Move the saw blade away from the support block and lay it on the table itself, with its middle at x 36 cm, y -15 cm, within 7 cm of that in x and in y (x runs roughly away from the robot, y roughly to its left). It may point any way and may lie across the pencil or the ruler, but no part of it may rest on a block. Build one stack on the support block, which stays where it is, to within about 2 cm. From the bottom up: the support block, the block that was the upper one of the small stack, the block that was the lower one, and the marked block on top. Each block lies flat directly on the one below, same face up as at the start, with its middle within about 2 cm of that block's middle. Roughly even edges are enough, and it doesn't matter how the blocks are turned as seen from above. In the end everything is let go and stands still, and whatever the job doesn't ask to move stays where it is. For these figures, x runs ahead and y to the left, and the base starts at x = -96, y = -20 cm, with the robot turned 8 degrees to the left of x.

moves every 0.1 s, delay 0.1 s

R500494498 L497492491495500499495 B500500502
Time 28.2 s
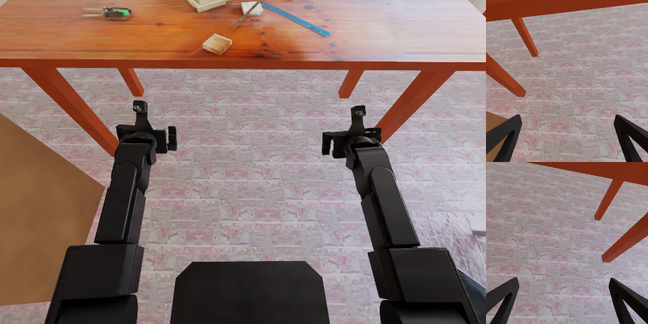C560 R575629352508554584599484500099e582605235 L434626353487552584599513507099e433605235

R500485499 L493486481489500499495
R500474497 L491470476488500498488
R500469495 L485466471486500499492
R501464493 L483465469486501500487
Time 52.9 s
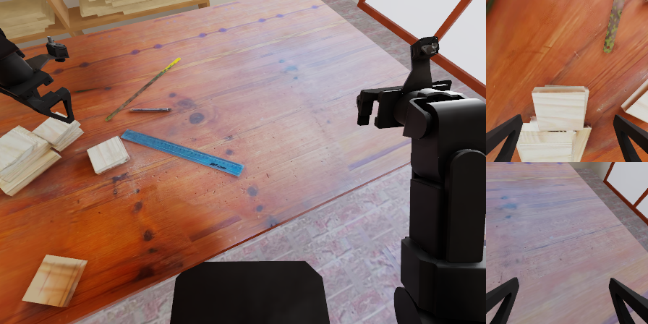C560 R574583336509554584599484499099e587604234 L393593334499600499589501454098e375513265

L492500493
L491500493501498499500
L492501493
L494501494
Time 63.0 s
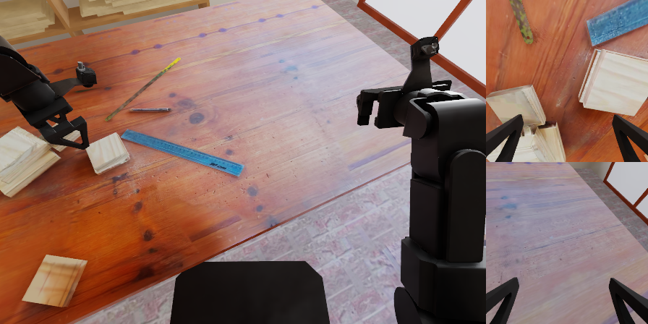C560 R574583336509554584599484499099e587604234 L406595322499600498576500435096e373513261

L467494518503486500500
L480494512502491499500
L485496509501493499500
L486498509501494499500
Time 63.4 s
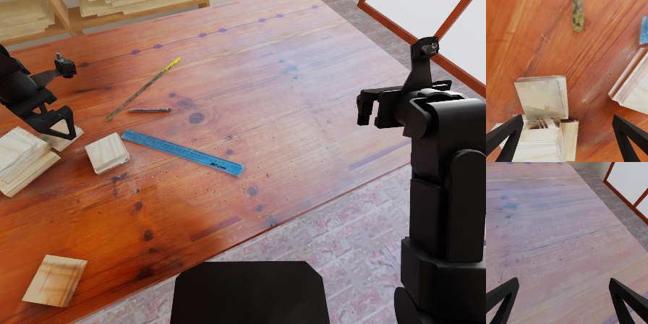C560 R574583336509554584599484499099e587604234 L397595326498600498583501445096e373513261

L486499509502494499500
L488499508502495499500
L492500506501496498500
L494500505500496498500
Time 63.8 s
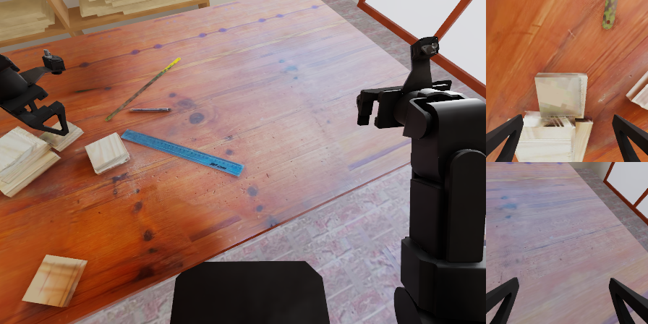C560 R574583336509554584599484499099e587604234 L391596329498600500587502451096e373513261

L495500505500497499500
L496499505501497499500
L496500505501497499500
L498499504
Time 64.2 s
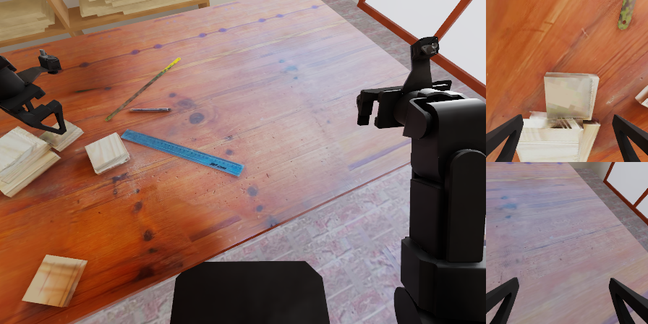C560 R574583336509554584599484499099e587604234 L388597330497600499588502453096e373513262

L500498503
L502497502
L502497502
L502498502
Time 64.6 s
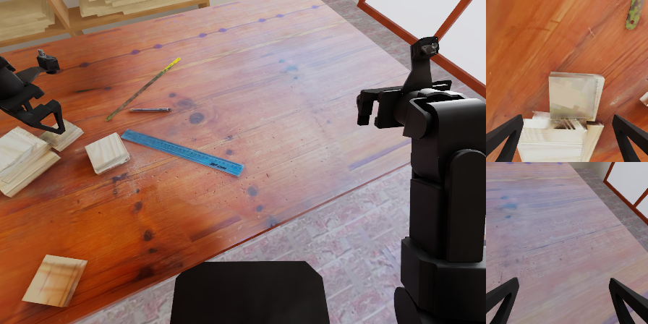C560 R574583336509554584599484499099e587604234 L388597330498600499589502454096e373513262

L501498502
L501498501
hold
hold
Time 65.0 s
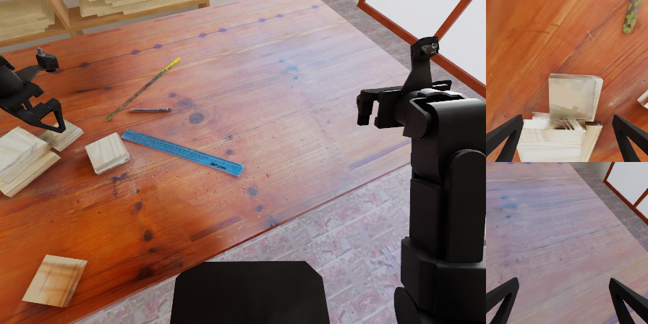C560 R574583336509554584599484499099e587604234 L388597330499600500589501455096e373514262

hold
L503507499500502499500
L506514497500503499500
L505519496
L503519496499502500500
L501516498
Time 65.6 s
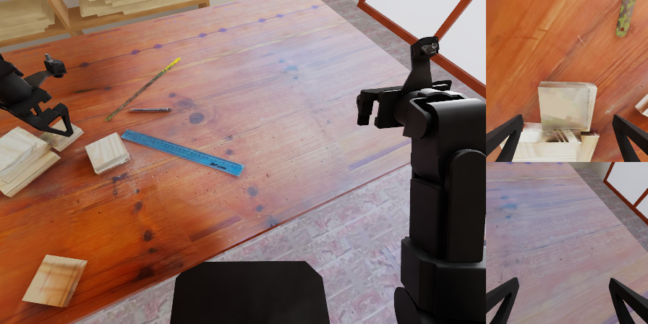C560 R574583336509554584599484499099e587604234 L391601330502600501588499452096e374515263

L497515497
L497511498
L497509498
L497506498
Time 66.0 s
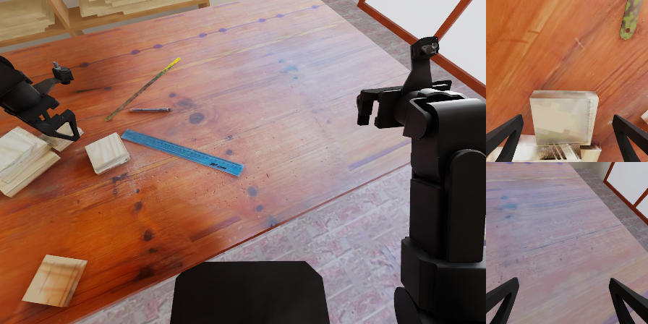C560 R574583336509554584599484499099e587604234 L391605331502600501588499452096e374517265

L496505498
L497504497
L497504498
L498504497
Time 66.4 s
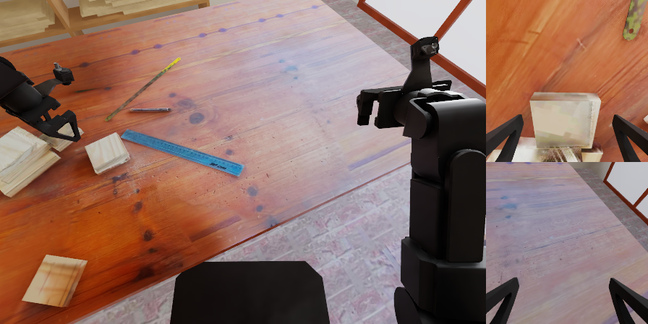C560 R574583336509554584599484499099e587604234 L391605331502600501588499452096e375517265

L498503497
L499502498500500501460
L499501499500501501460
L500501499500501500467
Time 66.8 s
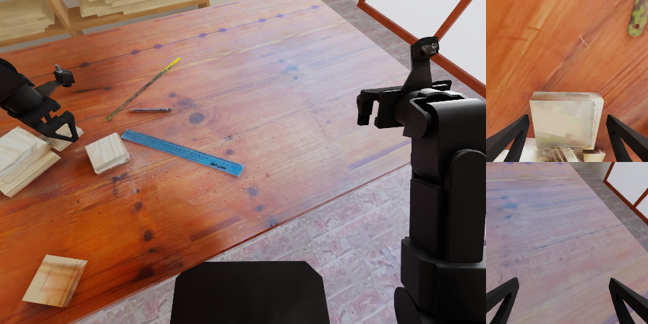C560 R574583336509554584599484499099e587604234 L390606330501600501588500452074e375517265

L500500499500500500486
L500500499500500500486
L500500499500500500486
L501488499
L501476499
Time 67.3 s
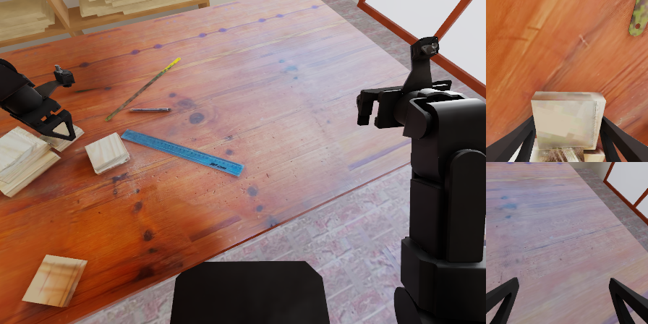C560 R574583336509554584599484499099e587604234 L390606330501600501587500452065e375516265

L505461501
L502449504
L501464504503499499490
L503482505503499498490
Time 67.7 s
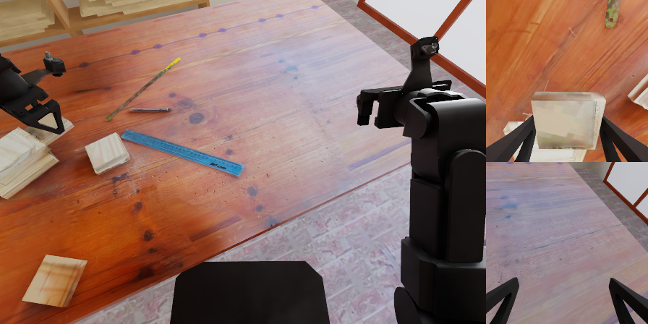C560 R574583336509554584599484499099e587604234 L391595329499600498587500450065e373513262

L503494502
L502495502
L502495502
L501495502
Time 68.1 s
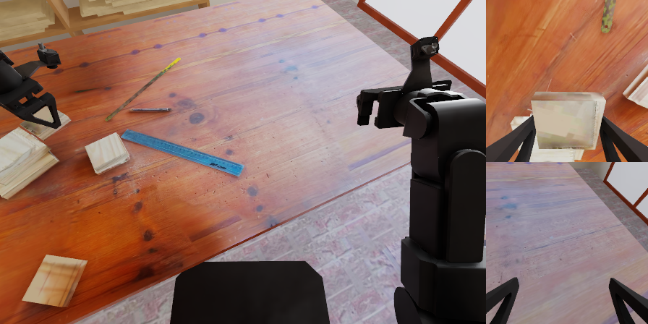C560 R574583336509554584599484499099e587604234 L392593329500600500587500451065e373512261

L501496502
L500497501
hold
hold
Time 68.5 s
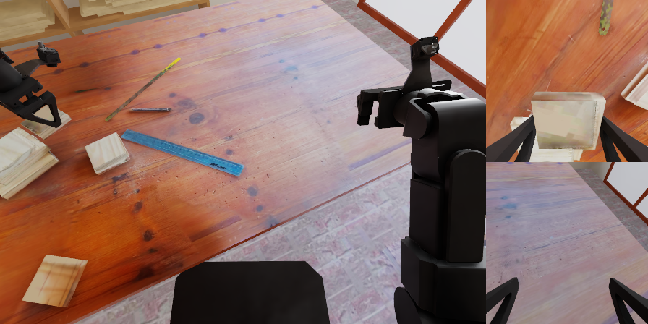C560 R574583336509554584599484499099e587604234 L392593329500600500587500451065e373512261

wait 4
L512500494500506500490
L525500488500513500490
L535500485501517501490
L537501484501518501490
L527501488500513500490
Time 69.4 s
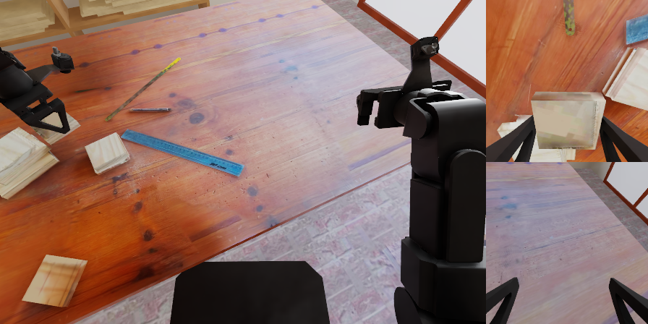C560 R574583336509554584599484499099e587604234 L403592325500600501577500436065e372512260

L525500488500513500490
L528501487500515501490
L526501489500513501490
L526502489500511501490
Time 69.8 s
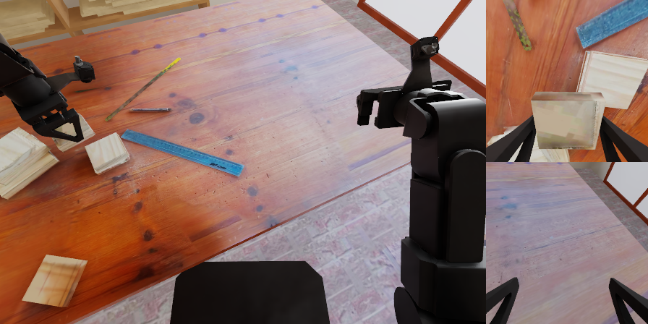C560 R574583336509554584599484499099e587604234 L412592320501600501566500425065e372512260

L525502489500511501490
L529503488500512500490
L519503493500508501490
L513508494499504501490
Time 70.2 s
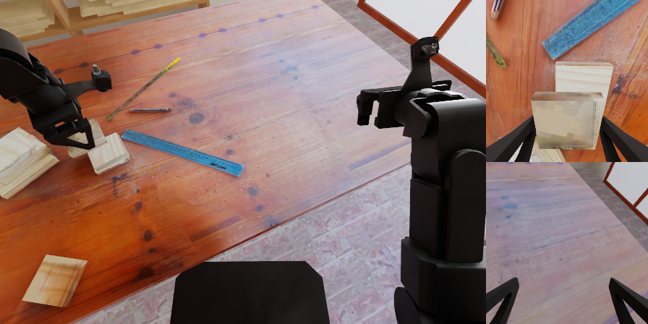C560 R574583336509554584599484499099e587604234 L420592316501600502557501418065e373512261

L511512495
L512513495
L512513494
L507509496
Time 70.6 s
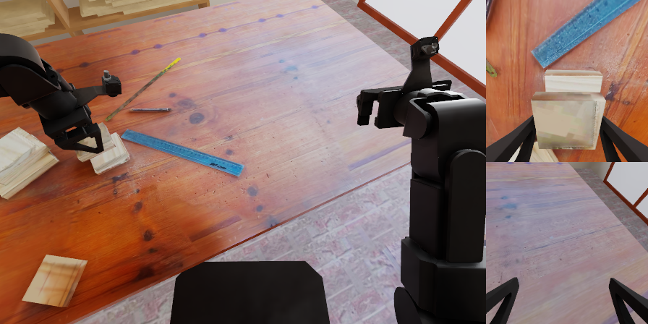C560 R574583336509554584599484499099e587604234 L423594316500600502558501418065e374513263

L504509497
L502511498
L502513498
L502512499
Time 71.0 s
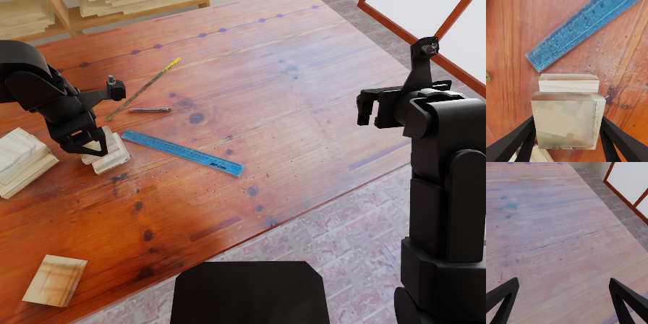C560 R574583336509554584599484499099e587604234 L424596315501600502557501418065e374514263

L501511500
L500509500
L499508500
L499507500
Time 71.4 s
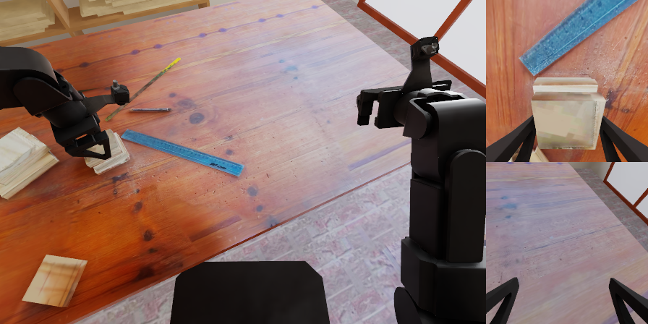C560 R574583336509554584599484499099e587604234 L424598315501600501556500417065e374514264

L499506501
L499506501500501501520
L499506501500501501520
L499506500499500502516
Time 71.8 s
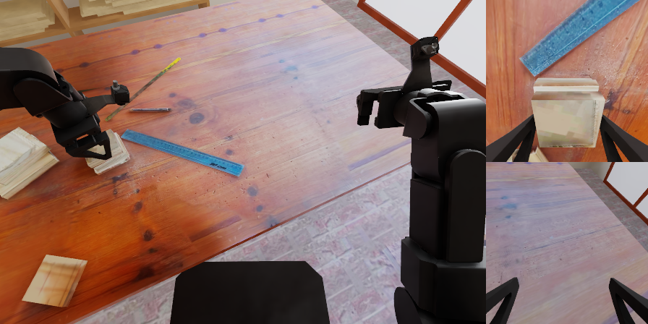C560 R574583336509554584599484499099e587604234 L424598315501600502556501417082e374515264

L500504499
hold
hold
hold
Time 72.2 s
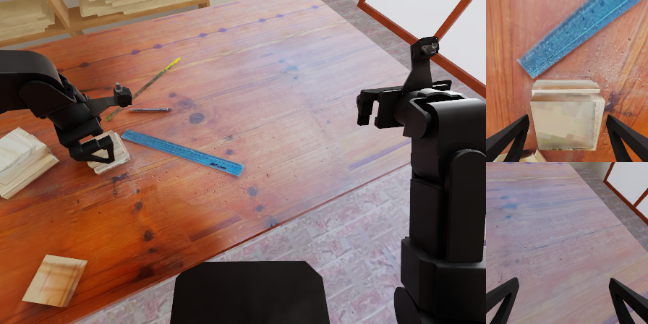C560 R574583336509554584599484499099e587604234 L424599315500600501556501417083e374514264

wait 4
L500483497500500500506
L500466494500500500506
L502468482502505498507
L499478472503510498500
L498490465501510499500
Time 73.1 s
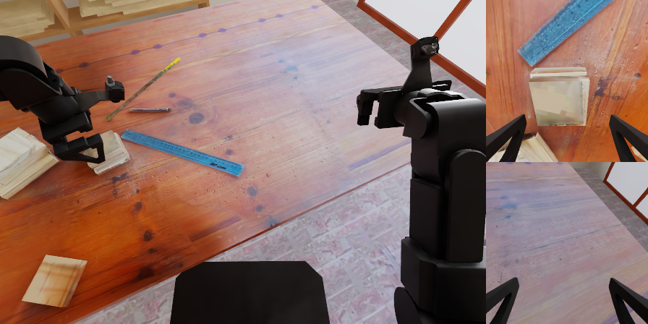C560 R574583336509554584599484499099e587604234 L423591309499600501551501414091e372512259

L500494465501511499505
L500498461500513499500
L499500462500512499500
L499500462500512499500
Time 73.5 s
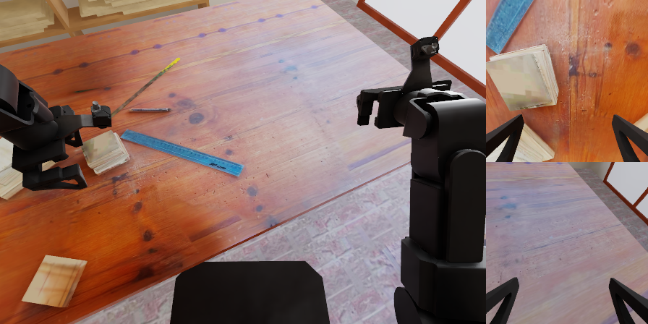C560 R574583336509554584599484499099e587604234 L422591296498600502536503407095e369511249

L500501459499513499500
L500501460499512499500
L500501460499512499505
L500500459499513499505
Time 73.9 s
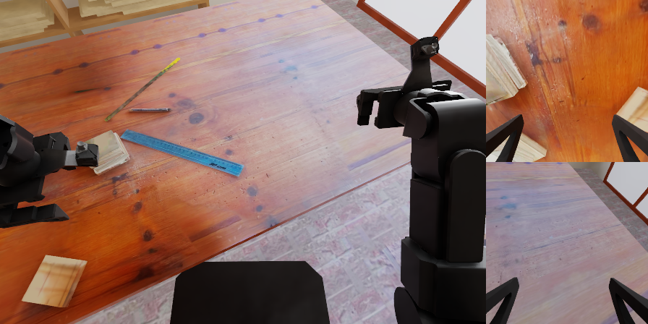C560 R574583336509554584599484499099e587604234 L421592283498600503518503402097e366510239

L500500460499511498500
L500501460499511499500
L500501461499512499500
L502501462498511498500
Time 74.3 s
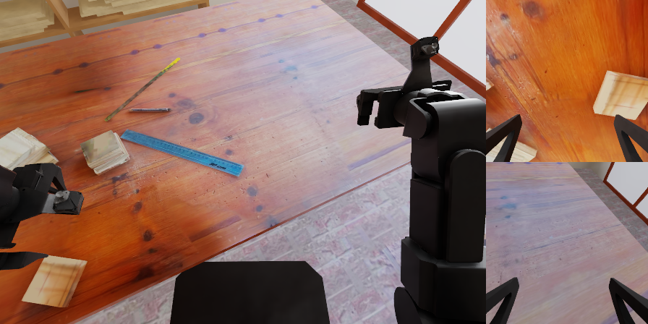C560 R574583336509554584599484499099e587604234 L420593269499600502500502400099e365509229

L501499475499506499500
L502501480499504499500
L501503483500505499500
L501504479499504499500
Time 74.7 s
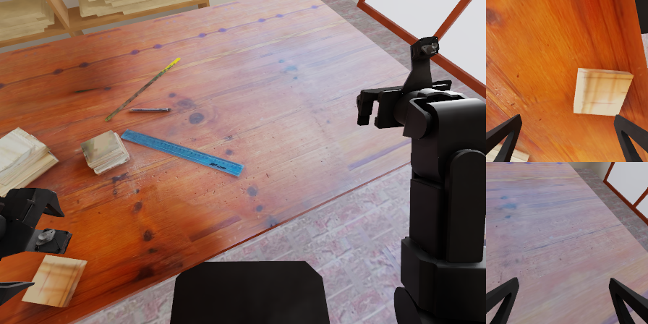C560 R574583336509554584599484499099e587604234 L419595261499600502492502400099e365508223

L501503483
L502501485499502499500
L502501488
L501501489500502500500
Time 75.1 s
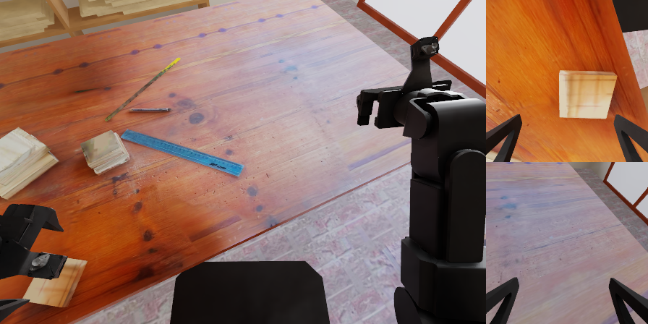C560 R574583336509554584599484499099e587604234 L419596257499600502489502401099e365508221

L501501488
L502500488499501499500
L502500490
L502499494
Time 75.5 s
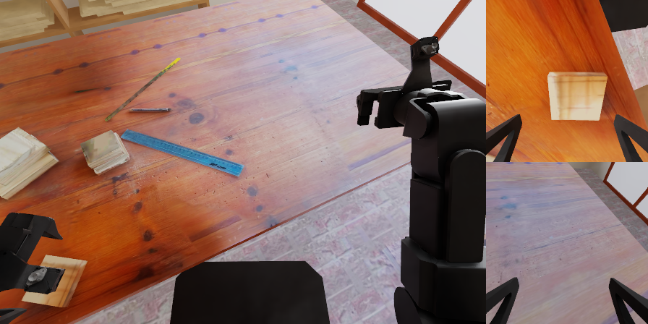C560 R574583336509554584599484499099e587604234 L419598254499600501487501401099e365508220

L502498496
L502498497
L502498497
L501498497
L501498498
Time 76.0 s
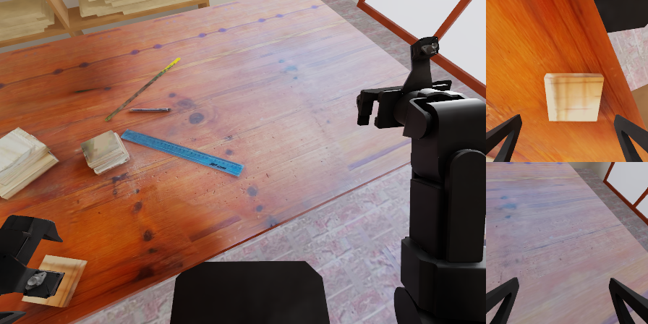C560 R574583336509554584599484499099e587604234 L419598253499600501486501401099e365508219

hold
hold
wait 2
L499507498
L498514495
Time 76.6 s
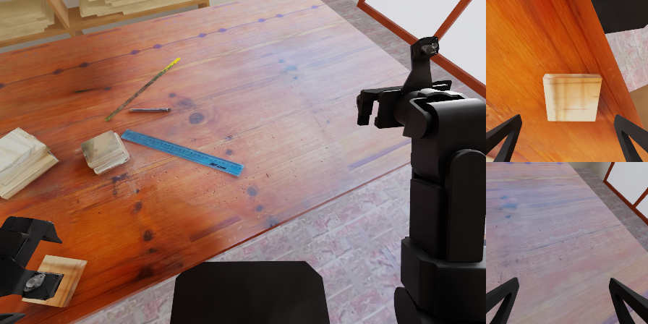C560 R574583336509554584599484499099e587604234 L419598253500600503487502401099e365508219

L498518492
L499517494
L498516499
L498515500
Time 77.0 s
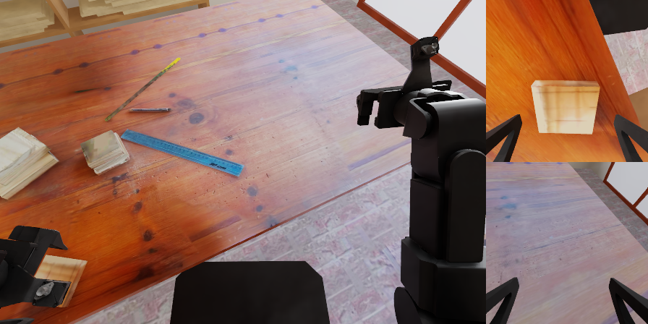C560 R574583336509554584599484499099e587604234 L419603251500600502487502401099e365508221

L498512500
L498509500
L498506501
L498505501
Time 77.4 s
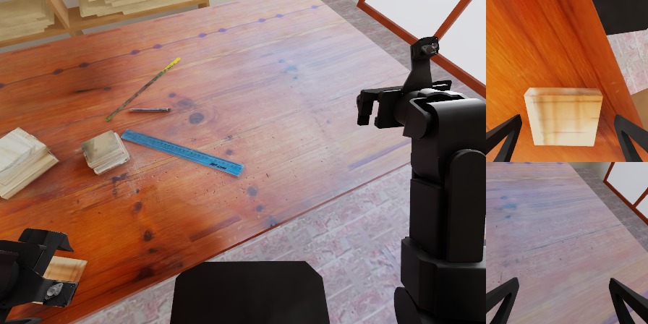C560 R574583336509554584599484499099e587604234 L419606251500600501487501401099e365509225

L498504501
L498504501
L498503502
L498503501
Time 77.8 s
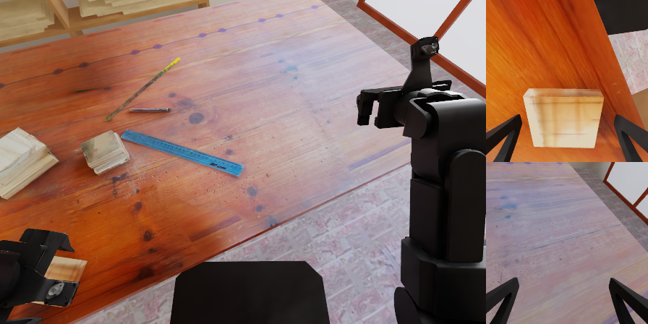C560 R574583336509554584599484499099e587604234 L419607251500600501487501401099e365510225

L499502501500501500460
L499501500500501500460
L499500500500501500468
L500500500500500500486
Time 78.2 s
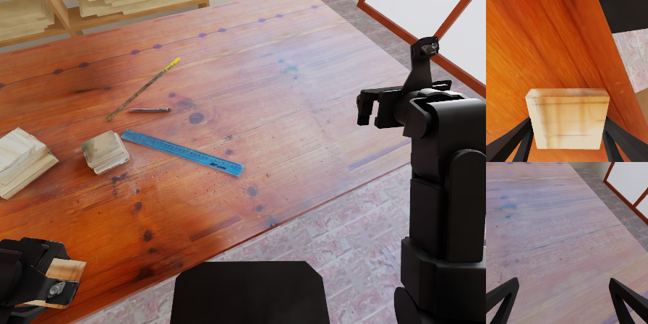C560 R574583336509554584599484499099e587604234 L419607251500600501487501401069e365510226

L500500500500500500486
L500500500500500500486
L500484503
L500468506
L502451517504499499490e503483468
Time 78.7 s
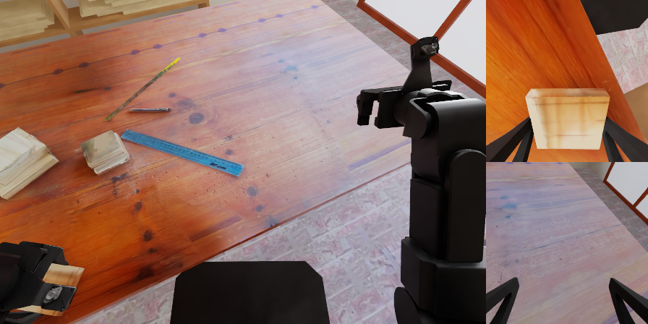C560 R574583336509554584599484499099e587604234 L419603249500600496485496401069e365508223

L502444519505499500490e504482466
L501465509504501501490
L501486508505501500490
L500496502
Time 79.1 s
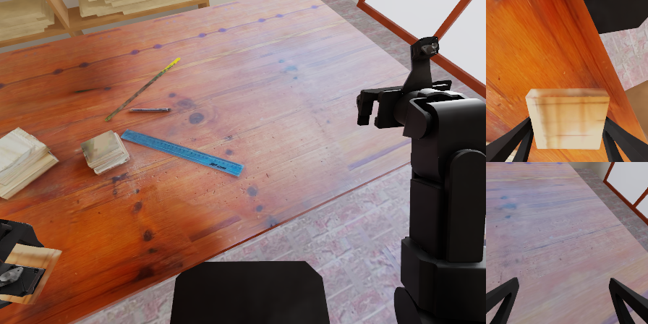C560 R574583336509554584599484499099e587604234 L419590254499600500485500401069e366505216

L500497501
L500497501
L500497501
L500497501
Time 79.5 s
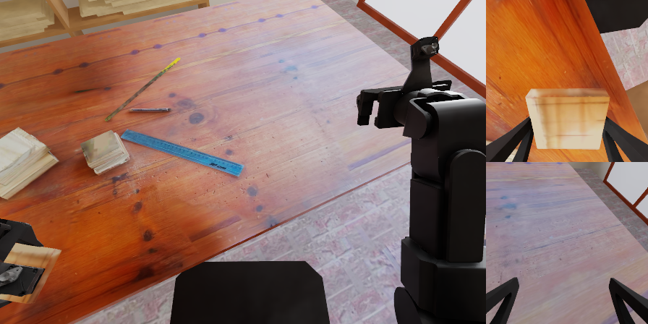C560 R574583336509554584599484499099e587604234 L419589254499600500486500401069e366505215

L501498500
L501498499
L502499499
L501499500
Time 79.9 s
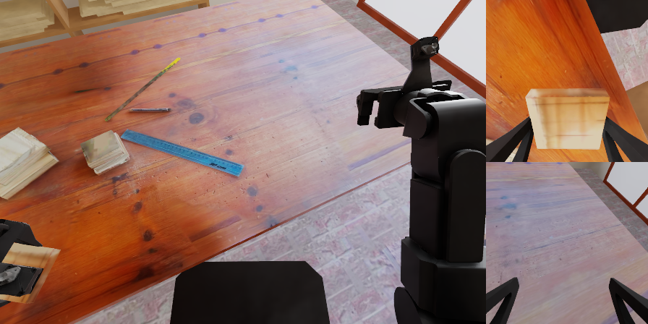C560 R574583336509554584599484499099e587604234 L419589254499600500486500401069e366505215

hold
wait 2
L501500516501494500490
L502500531501488500490
L499502528501492501490
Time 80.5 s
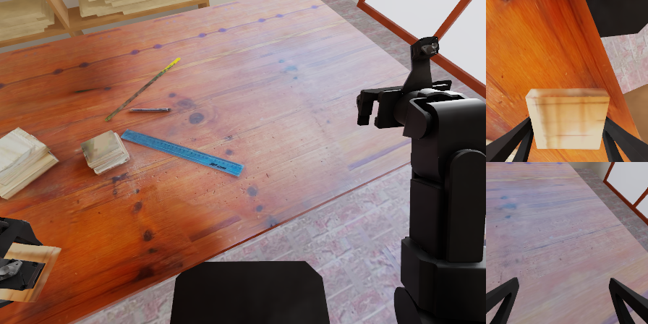C560 R574583336509554584599484499099e587604234 L420588256501600500493500400069e366505216

L498502530501491501490
L499501534500487501490
L499502537501489501490
L501502538501488500490
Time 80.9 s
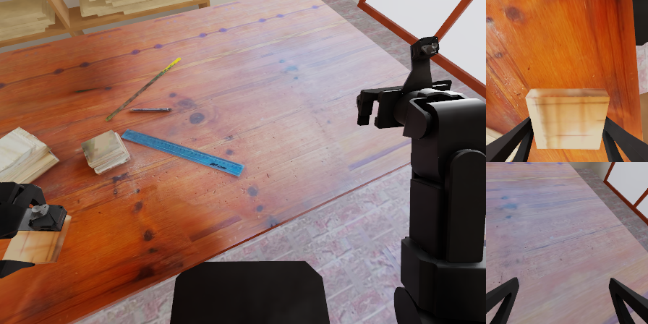C560 R574583336509554584599484499099e587604234 L421589269501600500509500400069e365508226

L499502538500485501490
L499502537501488501490
L500502537501488500490
L499501538500486501490
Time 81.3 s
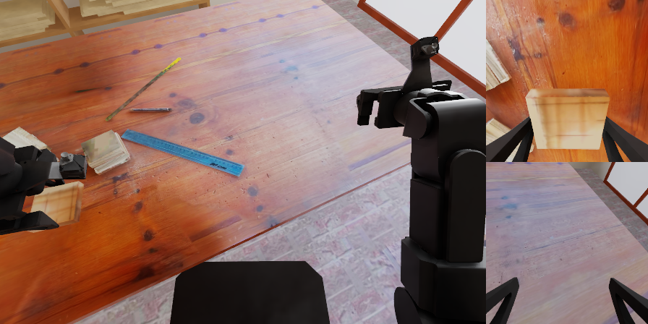C560 R574583336509554584599484499099e587604234 L422589281501600500528500404069e366511236

L500501536501488501490
L501501537501488500490
L500501537500486500490
L500501538501488501490
